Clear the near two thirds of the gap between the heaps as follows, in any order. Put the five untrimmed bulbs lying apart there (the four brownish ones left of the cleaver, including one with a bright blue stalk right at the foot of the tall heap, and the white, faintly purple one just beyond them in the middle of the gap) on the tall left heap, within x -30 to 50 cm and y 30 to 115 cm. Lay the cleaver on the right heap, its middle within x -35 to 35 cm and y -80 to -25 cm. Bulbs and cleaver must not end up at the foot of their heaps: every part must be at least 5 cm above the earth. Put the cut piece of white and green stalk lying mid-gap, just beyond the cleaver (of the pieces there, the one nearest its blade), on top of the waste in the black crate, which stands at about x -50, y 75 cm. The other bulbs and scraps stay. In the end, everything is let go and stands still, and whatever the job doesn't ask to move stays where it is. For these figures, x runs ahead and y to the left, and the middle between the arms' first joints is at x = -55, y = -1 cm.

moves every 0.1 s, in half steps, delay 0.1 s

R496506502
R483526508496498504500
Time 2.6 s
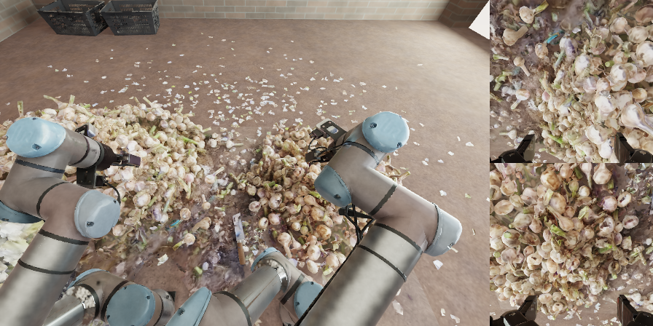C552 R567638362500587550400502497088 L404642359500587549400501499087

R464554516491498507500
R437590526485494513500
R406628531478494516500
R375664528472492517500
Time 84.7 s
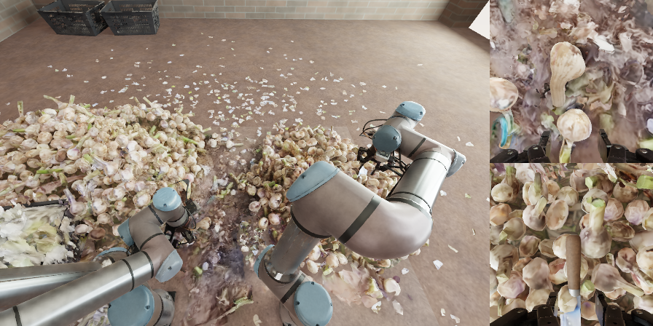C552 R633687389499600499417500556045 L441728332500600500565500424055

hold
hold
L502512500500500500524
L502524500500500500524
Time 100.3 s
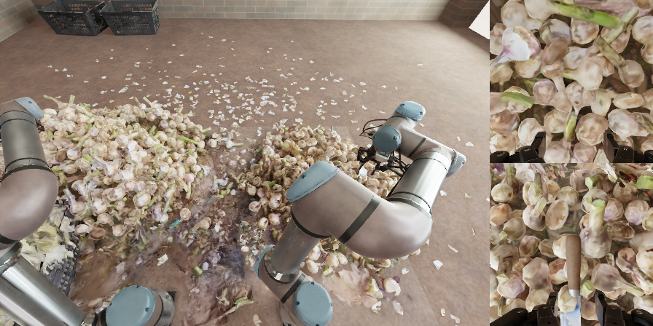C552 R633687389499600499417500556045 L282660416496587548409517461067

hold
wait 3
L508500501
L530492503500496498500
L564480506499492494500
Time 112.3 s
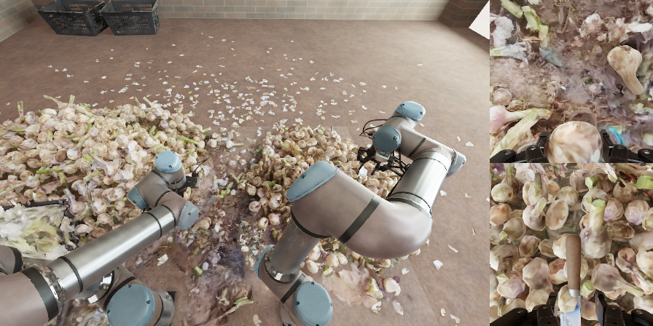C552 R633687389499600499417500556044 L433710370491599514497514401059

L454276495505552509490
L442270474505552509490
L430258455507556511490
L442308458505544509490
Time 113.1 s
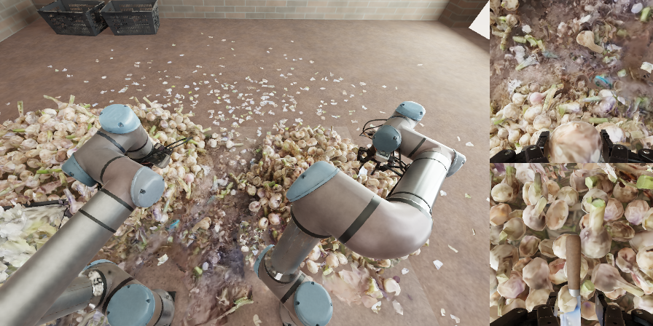C552 R633687389499600499417500556044 L421658364492597523456517412059

L464422460502520504490
L478454476502512502490
L487476487500506502490
L493488493
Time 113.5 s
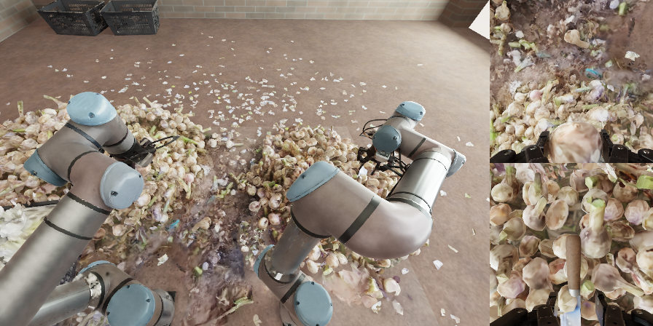C552 R633687389499600499417500556044 L416647359493597524448517417059

L496496498
hold
hold
hold
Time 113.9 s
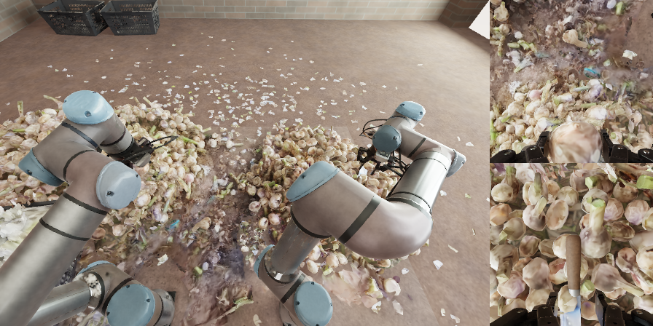C552 R633687389499600499417500556044 L415646358492597524447516417059

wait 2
L500498502
L499494512500502500490
L493486525500506498490
L490478543500510498490
L483468565500514498490
L473462584500516498490
L461456605500520498490
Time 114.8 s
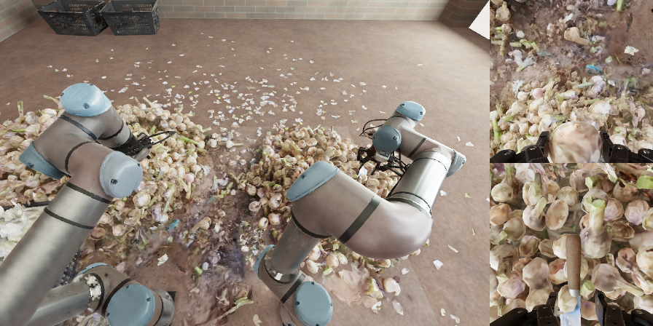C552 R633687389499600499417500556044 L414644363493597524444517419059

L445454625500524498490
L425454643502526498490
L404456659504530498490
L376462672506532499490
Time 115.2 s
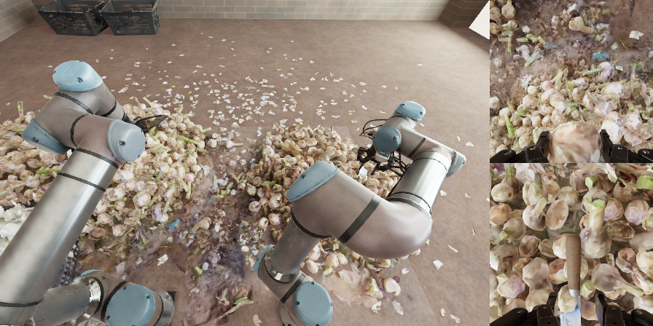C552 R633687389499600499417500556044 L408638377496597525437517424059

L349468680508534501490
L319478683510536503490
L351486640508528503490
L330496636510528503490
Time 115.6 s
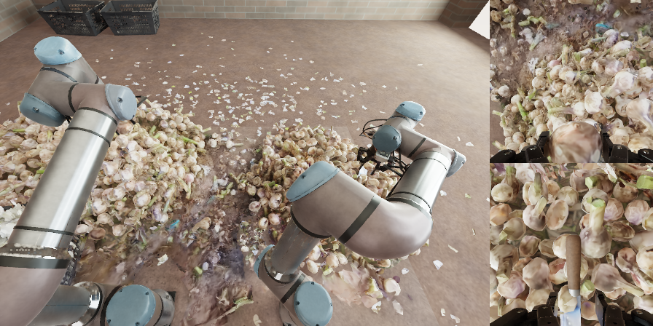C552 R633687389499600499417500556044 L391634398500596528427519434059

L304506631512528505490
L265516633513532507490
L307516601512526505490
L282524593513526507490
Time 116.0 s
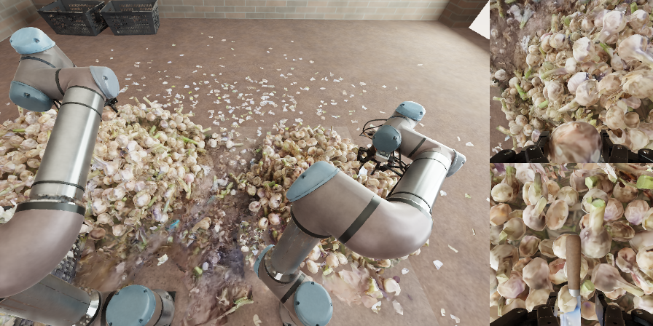C552 R633687389499600499417500556044 L369634414501595531419520444059

L259534580515528510490
L305528561511522509490
L278538552513524511490
L259546538513524513490
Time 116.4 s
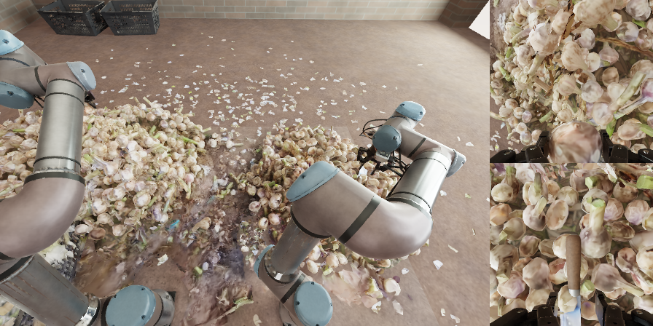C552 R633687389499600499417500556044 L342637425502593536413520455059

L232556525515526516490
L285546515513520513490
L281550502513520515490
L284554490513520515490
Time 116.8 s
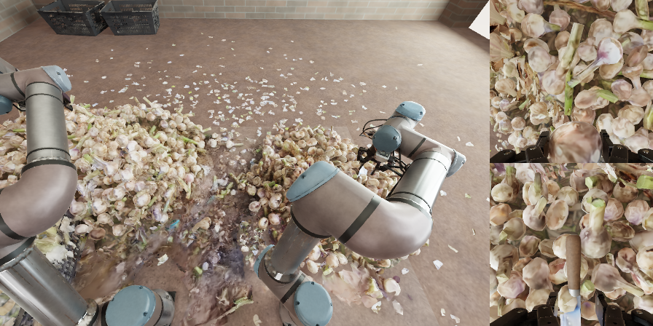C552 R633687389499600499417500556044 L314643428500591541408517464059

L279558478513520515490
L286558470511518515490
L309554465511516515490
L345546466509514513490
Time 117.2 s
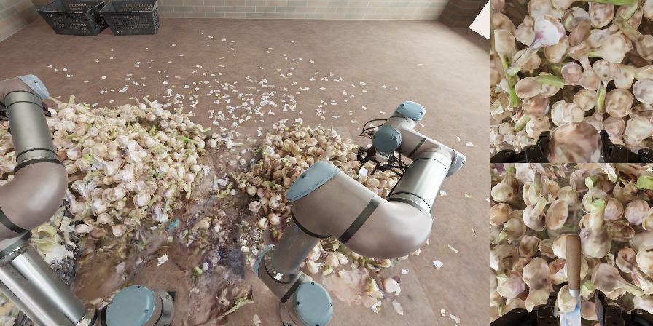C552 R633687389499600499417500556044 L288650426498589545405512472059

L386534472505510511490
L427522483503506506490
L459512490
L480506496
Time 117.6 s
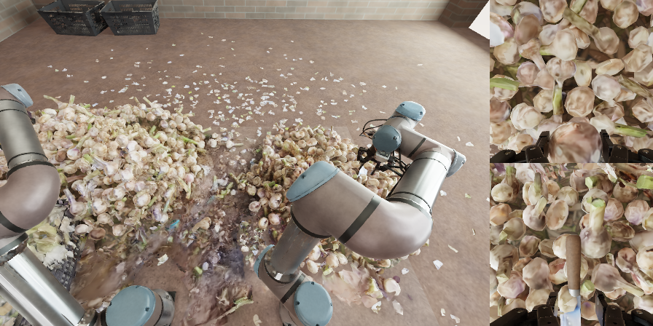C552 R633687389499600499417500556044 L273654423496588548403508477059

L492504499
hold
hold
hold
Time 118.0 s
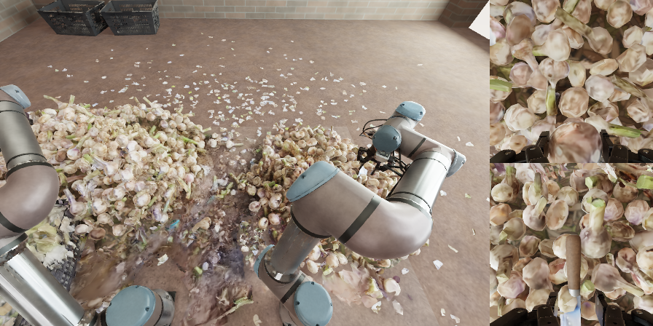C552 R633687389499600499417500556044 L271655422496588548403508477059

hold
L500524502
L498576504
L500626502
L502636498
L502606496
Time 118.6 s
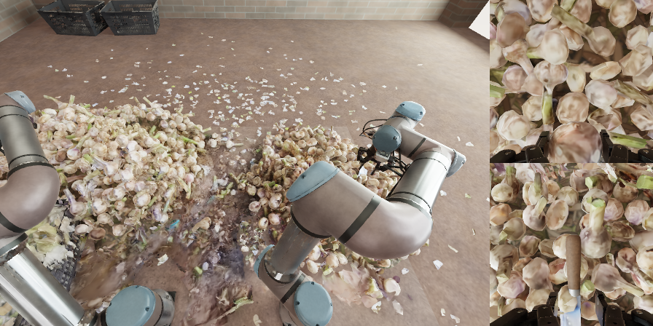C552 R633687389499600499417500556044 L270663423496588548403508477059

L505566494
L504534496
L502512496
hold
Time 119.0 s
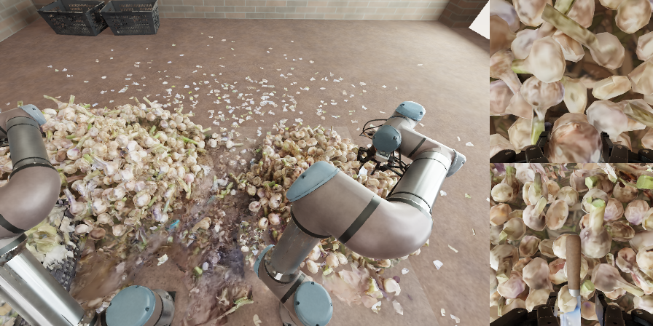C552 R633687389499600499417500556044 L271674423496588548403508477059

hold
L500496498
L500496500
hold
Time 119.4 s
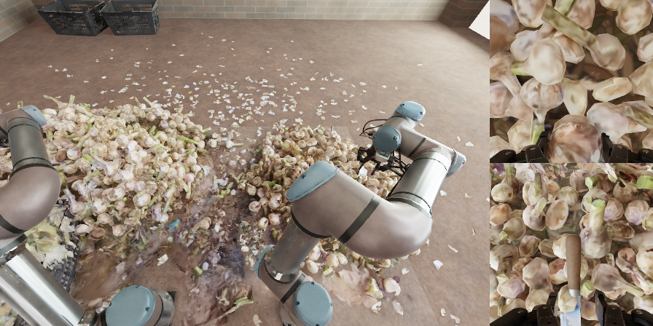C552 R633687389499600499417500556044 L271674423496588548403508478059

L500498500500500500515
L500498500500500500515
L500498500500500500515
L500500500500500500515
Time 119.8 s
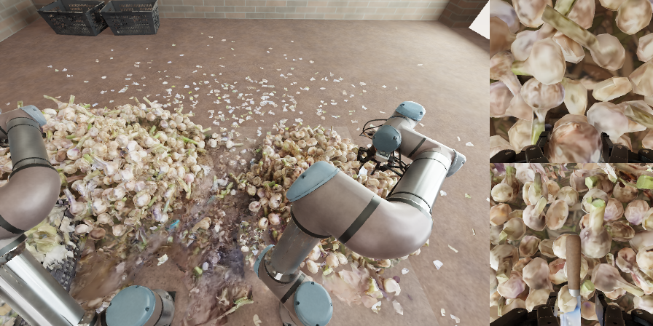C552 R633687389499600499417500556044 L271674423496587548403508478059

L500500500500500500515
hold
hold
hold
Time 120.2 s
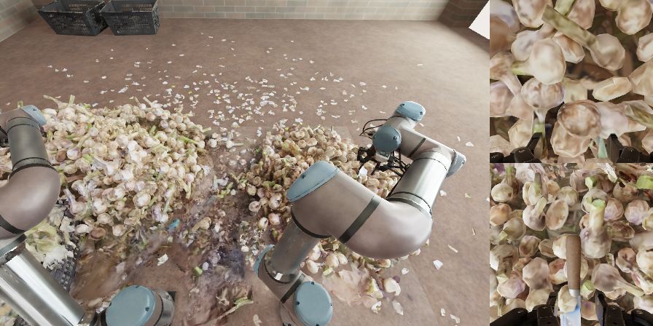C552 R633687389499600499417500556044 L271674422496587548403508478074

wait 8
L498476502
L498424504
L498374500
L500364498
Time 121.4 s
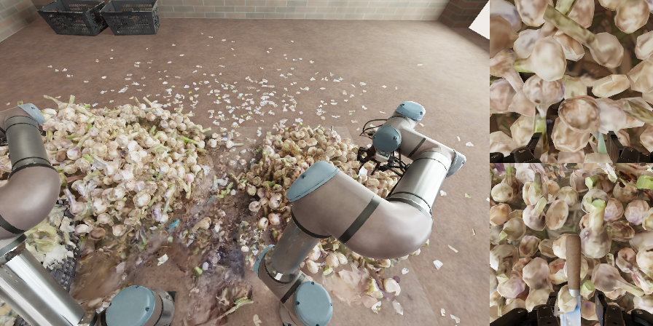C552 R633687389499600499417500556044 L271670423496587548403508478074

L500394496
L502432496
L502464498
L500486500
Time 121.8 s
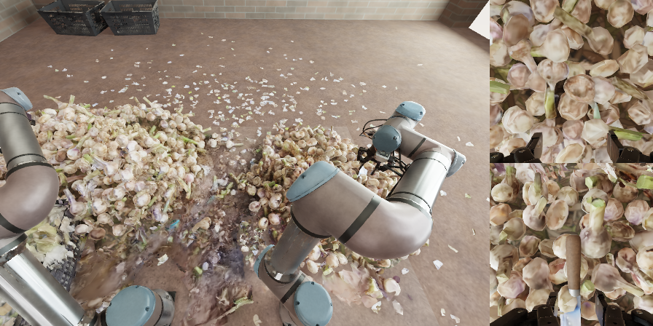C552 R633687389499600499417500556044 L271656422496587549403508478074

L500496500
hold
hold
hold
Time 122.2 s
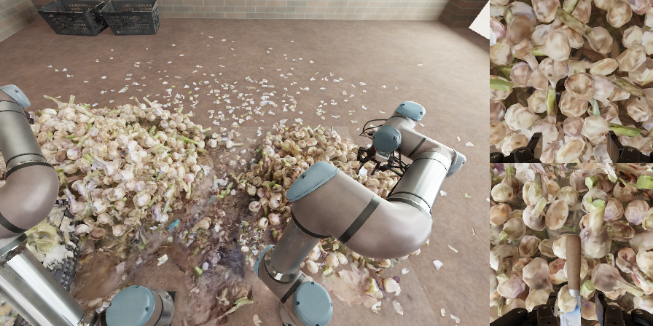C552 R633687389499600499417500556044 L271654422496587548403508478074

hold
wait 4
L504498502500502502500
L520494504498508504500
L543488508497516508500
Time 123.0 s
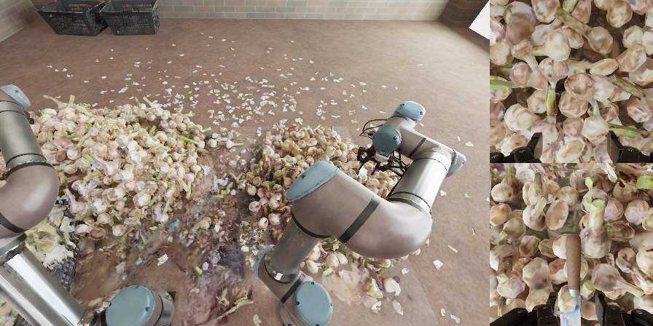C552 R633687389499600499417500556044 L271655422496588548403508478074

L575478516495526512500
L609466519494538516500
L639458520492550519500
L667452517489562525500
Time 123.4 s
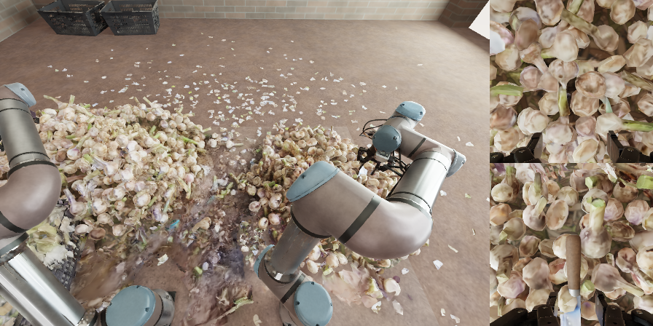C552 R633687389499600499417500556044 L278653424497588547401504487074

L694448511489574529500
L717448502489584533500
L736448490488594535500
L752450475488602537500
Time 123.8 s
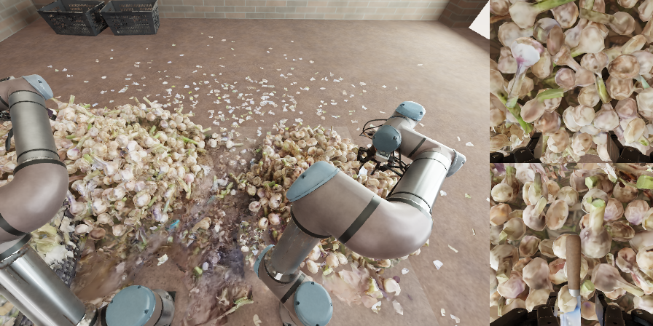C552 R633687389499600499417500556044 L300648426500590543402492516074

L696462473491580529500
L703466460491584531500
L709472445491590533500
L729476425490604537500
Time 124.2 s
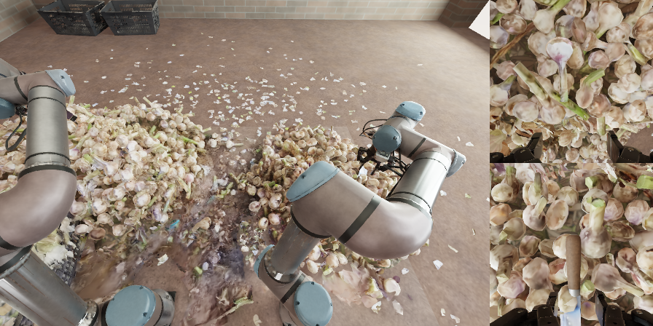C552 R633687389499600499417500556044 L326643423503592539416481552074

L743480404490616539500
L687488418493592531500
L684494406493596531500
L680502391493600531500
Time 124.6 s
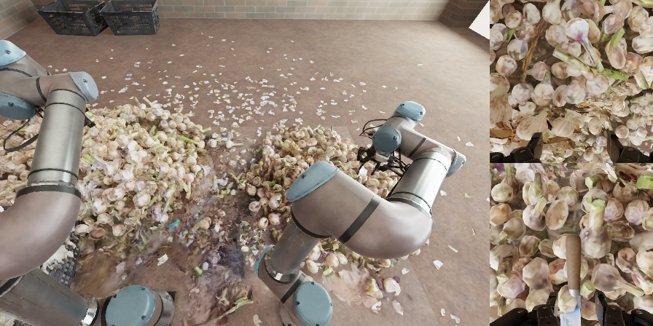C552 R633687389499600499417500556044 L353641414505594533449474582074

L686512372492612535500
L688520354492620537500
L677532343492624537500
L659540337492624537500
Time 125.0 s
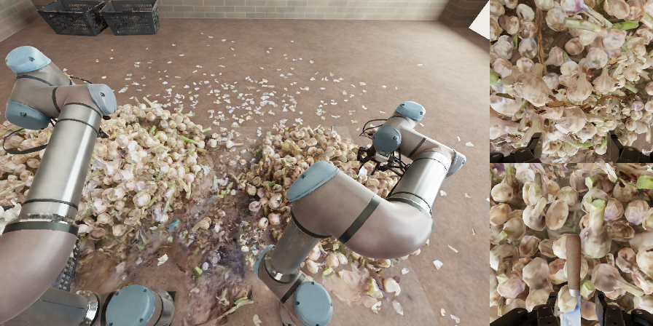C552 R633687389499600499417500556044 L375642400505596528494473596074

L641548337492622535500
L621556339492618535500
L602560347493612531500
L583562358495606530500
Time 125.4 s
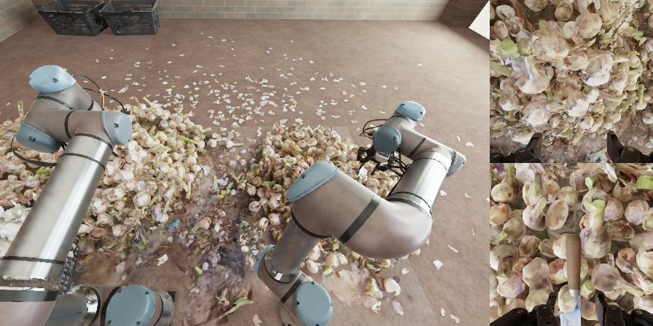C552 R633687389499600499417500556044 L393647381503597522545479587074

L565562370495596528500
L552560385496588524500
L540556402496576522500
L530550417496564518500
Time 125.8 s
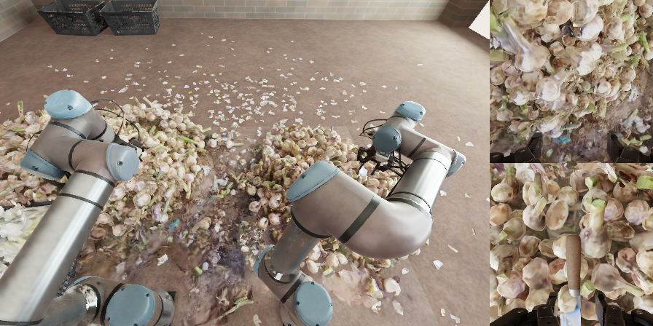C552 R633687389499600499417500556044 L402655365501598519578488561074

L523542436497550514500
L515530453499536510500
L509518471499524506500
L504510482500514504500
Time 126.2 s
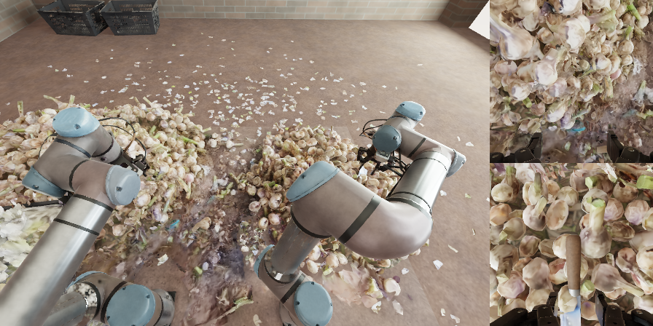C552 R633687389499600499417500556044 L405660356499598518591493542074

L501504490500508502500
L501502494
hold
hold
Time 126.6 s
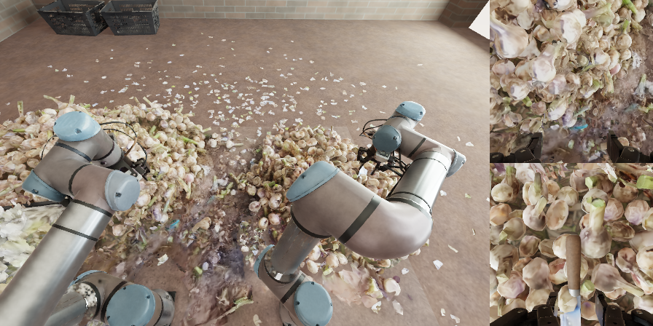C552 R633687389499600499417500556044 L406661355499598518593494538074

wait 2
L506506505500504500500
L523524514498516502500
L550554527496534504500
L582590540493556505500
